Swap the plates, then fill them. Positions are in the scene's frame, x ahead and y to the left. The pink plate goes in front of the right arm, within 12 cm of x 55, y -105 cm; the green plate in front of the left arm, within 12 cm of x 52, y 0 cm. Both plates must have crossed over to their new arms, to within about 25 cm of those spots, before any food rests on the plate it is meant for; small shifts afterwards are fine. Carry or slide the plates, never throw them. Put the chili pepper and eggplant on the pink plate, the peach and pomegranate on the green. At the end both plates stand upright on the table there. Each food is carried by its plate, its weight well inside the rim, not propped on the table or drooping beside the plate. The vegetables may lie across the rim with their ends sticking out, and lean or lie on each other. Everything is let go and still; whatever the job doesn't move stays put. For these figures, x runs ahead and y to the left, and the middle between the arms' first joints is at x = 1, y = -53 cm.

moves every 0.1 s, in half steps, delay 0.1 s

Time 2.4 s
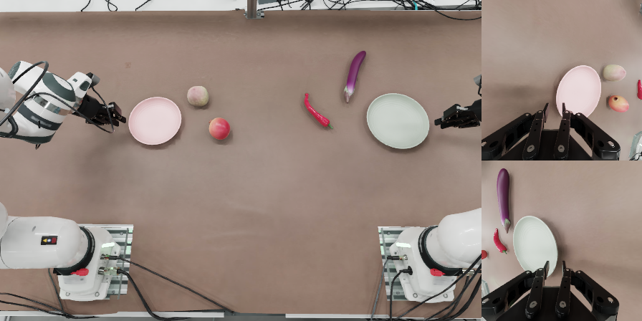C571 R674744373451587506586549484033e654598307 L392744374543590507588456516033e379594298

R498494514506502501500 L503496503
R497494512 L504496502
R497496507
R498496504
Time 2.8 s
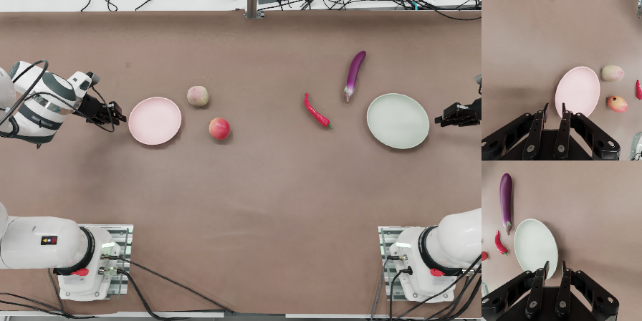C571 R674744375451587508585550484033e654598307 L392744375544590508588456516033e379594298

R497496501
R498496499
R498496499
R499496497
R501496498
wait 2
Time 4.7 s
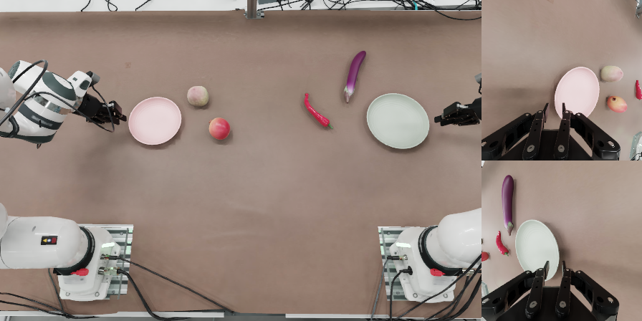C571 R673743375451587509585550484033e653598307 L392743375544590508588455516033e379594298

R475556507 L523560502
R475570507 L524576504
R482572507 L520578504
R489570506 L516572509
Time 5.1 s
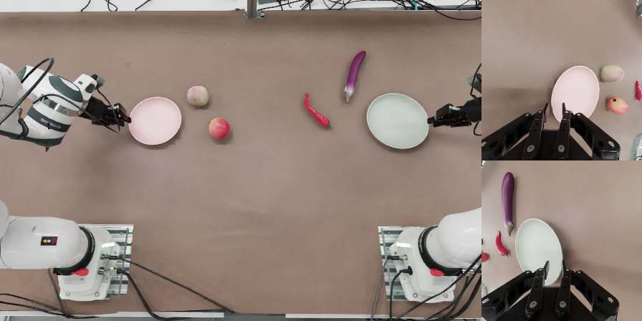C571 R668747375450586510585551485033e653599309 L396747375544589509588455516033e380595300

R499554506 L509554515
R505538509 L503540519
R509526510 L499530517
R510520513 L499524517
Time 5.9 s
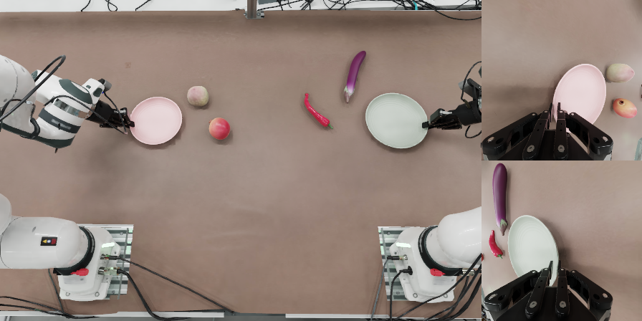C571 R667753375451586509585550485010e653601313 L398753375544590508588455516009e381598306

R504512506 L498514504498500499495
R501508503 L497512501498500499495
R501508503 L497512501498500499495
R501508503 L497512501
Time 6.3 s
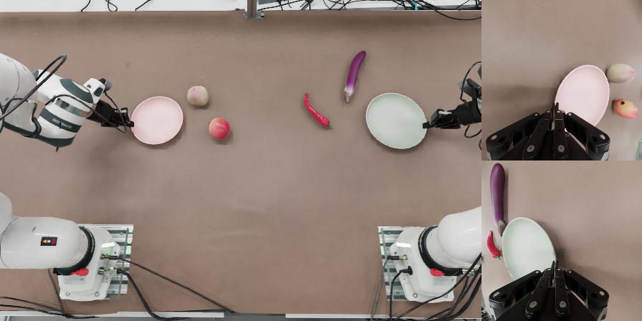C571 R667754376451587509585550485004e653602313 L398754376544590508588455515005e381598306

R501508503 L497512501
R501508503 L497512501
R501508503 L497512501
R498476504 L500478500
R498446504 L500444500
R469410517 L517394497
R435378524 L535346489
R390374532497496501496 L574328476
R357386537497494503496 L605330457500500500495
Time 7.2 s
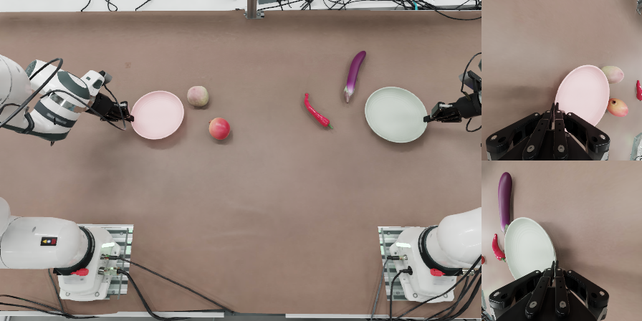C571 R663745383452587510586549485004e650599310 L402741380545589508588455514005e382595298

R339418534497492503496 L636372435499504502495
R337450528495492502496 L651410425497506503495
R343472529495492498496 L658450424496506505495
R351482541495494498496 L656474434495506507495
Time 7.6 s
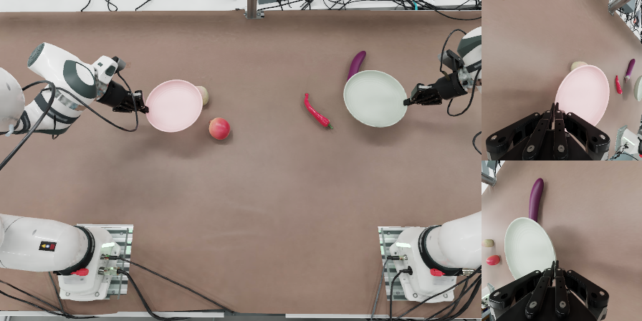C571 R640736390450586508585551489004e645596305 L423726375546588507588453511005e385590284

R350484552496496498496 L654488444498504505495
R352488562498496499496 L655490451498502504495
R352496568 L659492457499502502495
R353500570498498499496 L664494465499502502495
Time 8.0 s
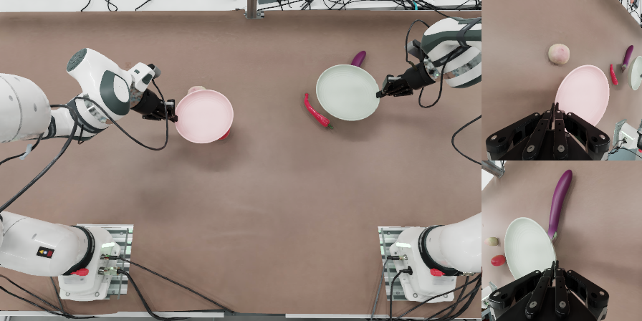C571 R614734398450586505586550493004e638598308 L452724365544589504589455506005e390590281

R352502572498496499496 L670498472498502499495
R349500573 L673500476498502499495
R350500576498496499496 L674504478497502501495
R350498576 L673506480497502503495
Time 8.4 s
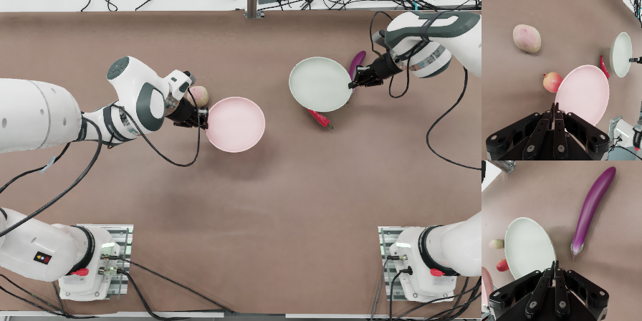C571 R593735407449586503586551496004e631602313 L475723359545589503589455503005e396591284

R352502577497496497496 L672516482497504503495
R354506578497496497496 L674526483497504501495
R357520577498494495496 L663558487
R359534576498494495496 L654584487499502502495
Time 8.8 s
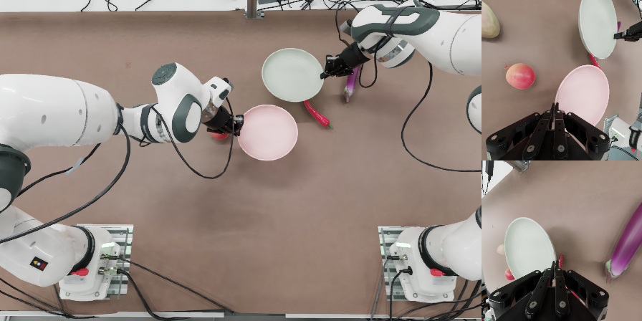C571 R569735417448585502585552498004e623610321 L500725354545589501589455500005e404596292

R381564566498496495496 L619618494
R402586557496498494496 L589642502
R444588543497498492496 L551630514
R475578533499500493496 L527606518
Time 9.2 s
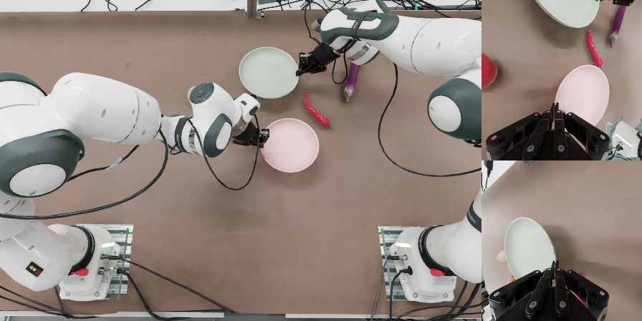C571 R550744424447585500585553500004e615622329 L518741350545589499589455499005e417608304

R494552524501500494496 L514566522
R500526515501500494496 L509534519
R500502511 L507508514
R499496506 L504498511
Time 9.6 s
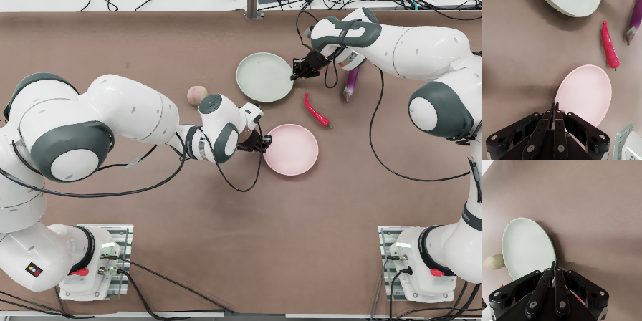C571 R548754427448586500586552499004e613631334 L520754351545589499589455502005e423617311

R500496504 L500498509
R500496504 L500498509
R500496504 L500498509
R500496504 L500498509
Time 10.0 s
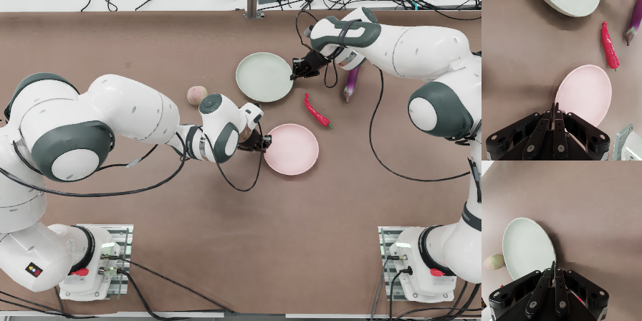C571 R548754427449586500586551500004e612631334 L520754351545589499589455501005e423617311

R501498503 L501498507
L499498506
hold
hold
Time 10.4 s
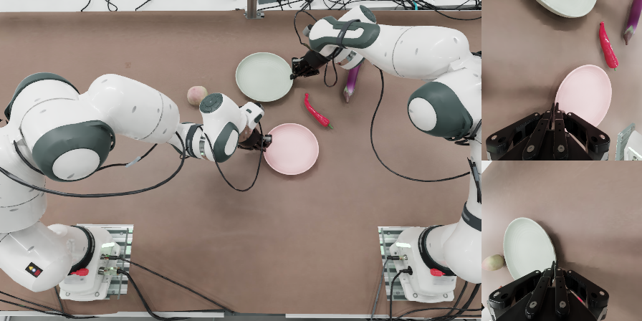C571 R548754427450587500587550500004e612631334 L520754352544590500590456499005e423617311

hold
hold
hold
hold
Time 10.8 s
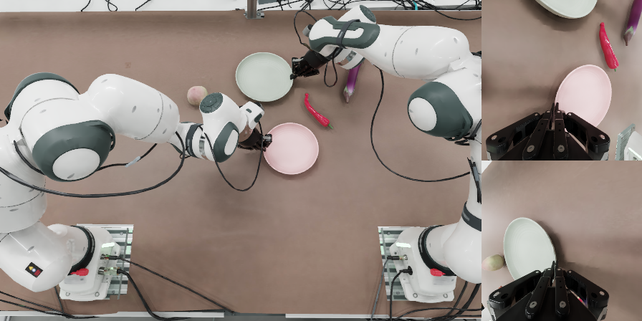C571 R548754427450587500587550500004e612631334 L520754353544590500590456500005e423617311

hold
R503500499500500500523 L501498498500500500522
R503500499500500500523 L501498498500500500522
R503498499500500500523 L499498497500500500522
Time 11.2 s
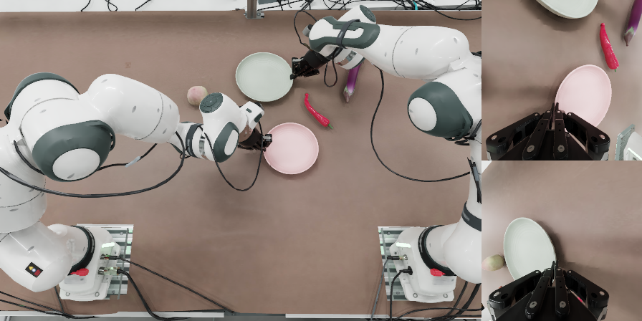C571 R548754427450587500587550500017e612631334 L521754353544590500590456500018e423617311

R503498499500500500510 L499498497500500500509
R518472499 L484470497
R531448499 L470444498
R553418469 L443414530500498500506
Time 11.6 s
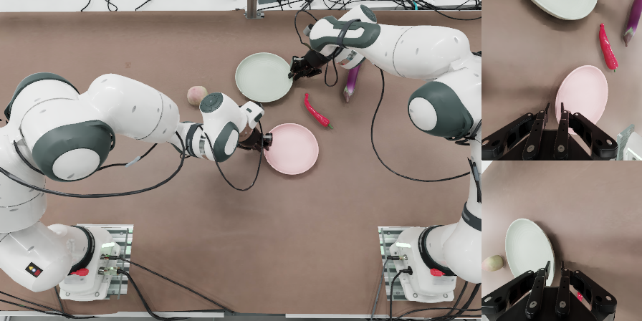C571 R549753429450587501587550500027e614629333 L521753353545589501589455500027e421616311

R569396434 L417394555497498501506
R576404378496492498506 L399404591498482499505
R577418335497482497506 L392424616499466497500
R573442305498476495506 L397456629499454497500
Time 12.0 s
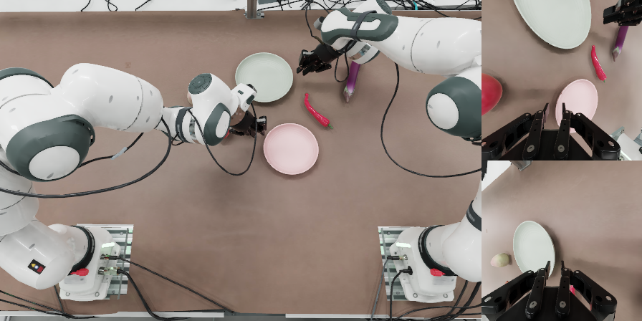C571 R556743425450587502587550500030e617621329 L514741365546589504589454505033e416611309

R567460294498472495500 L410480633497448497500
R561474293500472496500 L426494638496444494500
R557482298502472495500 L441498649498442490500
R553488302504474495500 L459512652500452491500
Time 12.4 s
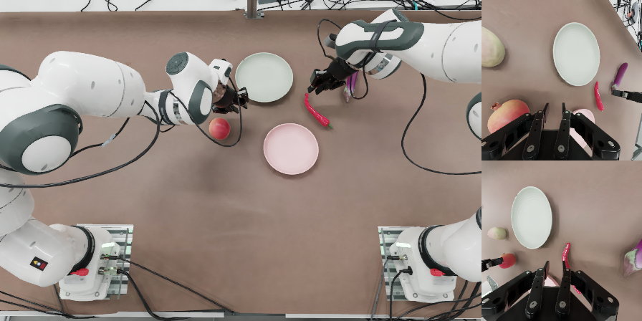C571 R564738399453588493588547509033e622606316 L499737387544588517584453527033e411609311

R549492305504474495500 L470530653500464491500
R540500316503480497500 L494548618499478493500
R531508326504486500500 L514560583498488495500
R514518370505492502500 L522550545497494497500
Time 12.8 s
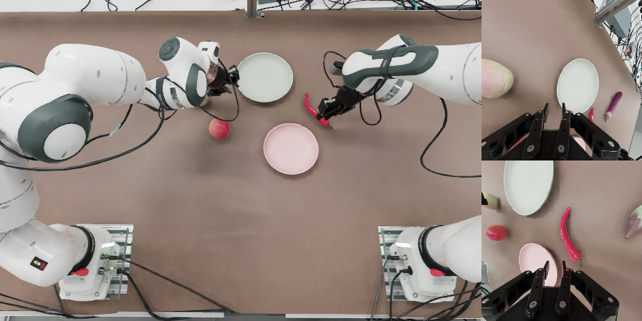C571 R571741371458590487588544521033e626597304 L493740409542587525576451542033e412615317

R499526412505496502500 L521532522
R495516452505498504500 L513514510
R494504478504500506500 L508502506
R496498489504502506500 L503500503
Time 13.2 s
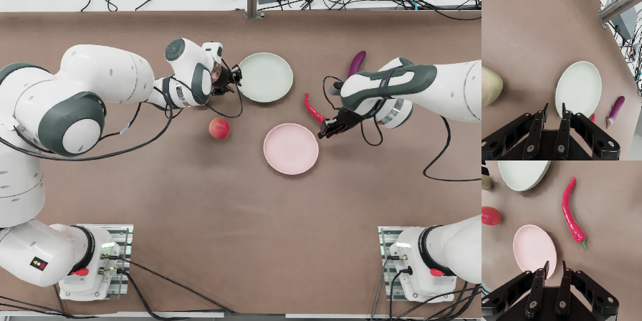C571 R571744361459590487587543523033e626595299 L495744411543587525576451543033e414620321

R499496493502502505500
R499496493
R500496491
R500496491
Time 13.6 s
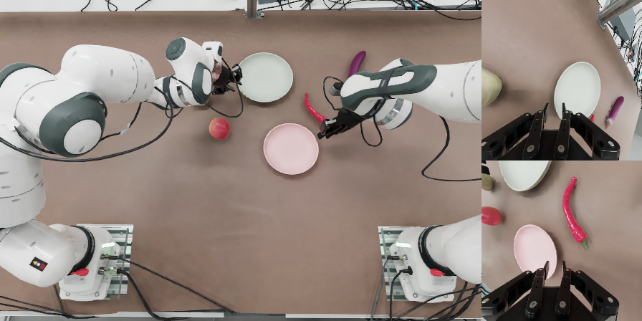C571 R571744361458590488587544523033e626595299 L495744411542587525576451543033e414620321

R501496494
R500494496
R501494498
R501492498
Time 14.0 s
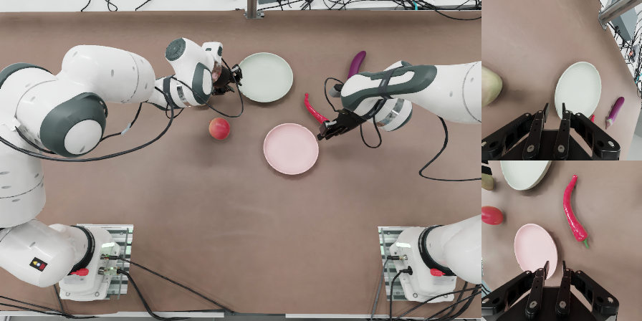C571 R571745360457590488587545523033e626595299 L495744411543587525575451544033e414620321

R503492499
R503494499
R501496498
hold
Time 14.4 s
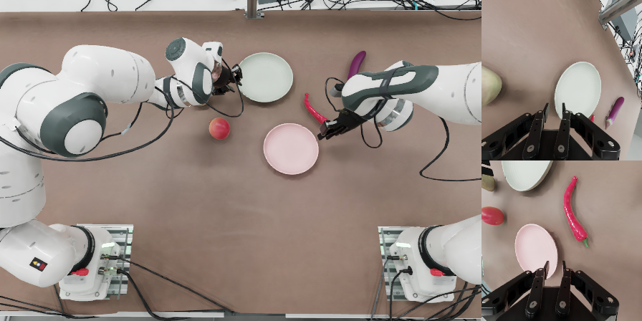C571 R571744360457590488587545523033e626595298 L495744411543587525575451544033e414621321

hold
hold
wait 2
R487520499 L507520510
R477540497 L512540516
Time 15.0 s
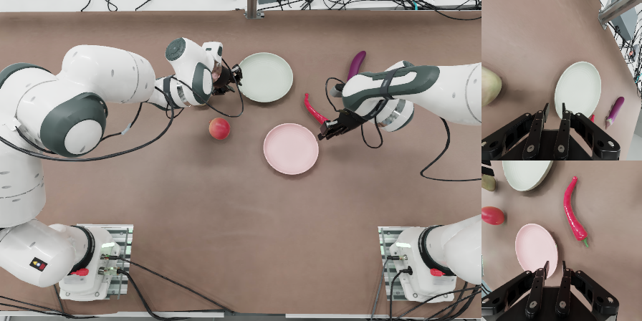C571 R571744360457589489587545523033e626595298 L495744411543587525575451544033e415622321

R472558494 L520554520
R469574495 L525558522
R470574498 L526550520
R472568505 L524540519
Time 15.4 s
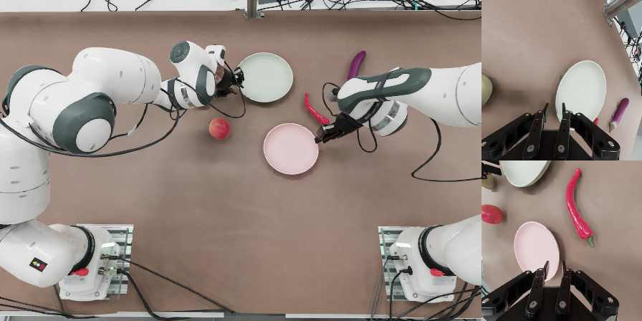C571 R568749357456589489586545523033e624597301 L498752413543587524575451544033e417627324

R475550513 L515522515
R479536517 L508508512
R484524517 L502498510
R485518515 L499494508
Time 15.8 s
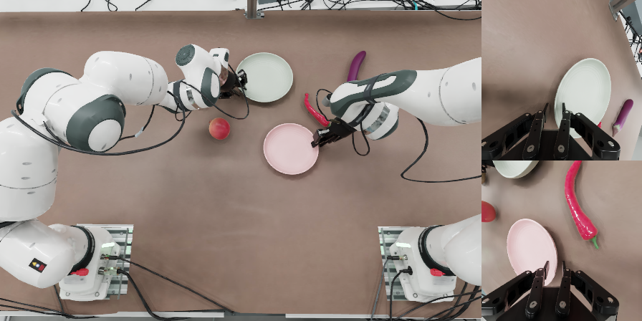C571 R567753357457589488587545523033e621599304 L500756414543587523575451544033e419631326

R485516513502500501467 L499496506504500500467
R488518512502500501467 L498498504502500501467
R489518510500500500468 L499500502502500501469
R494516508500500500485 L498500499502500501487
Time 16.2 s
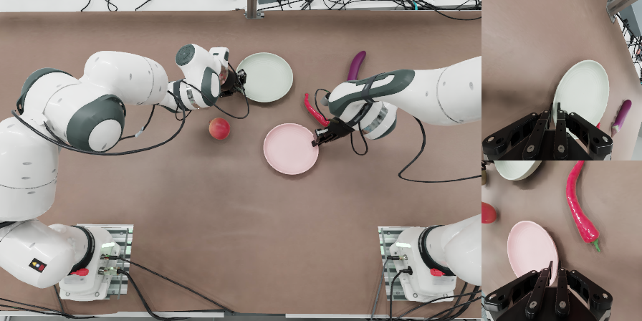C571 R565754358457590489587545523005e621600305 L500755415543587525575450544005e419631326

R498510505498500499495 L498500499502500501495
R499508502498500499495 L499500497500500500495
R500508500 L499498497500500500495
R500508500
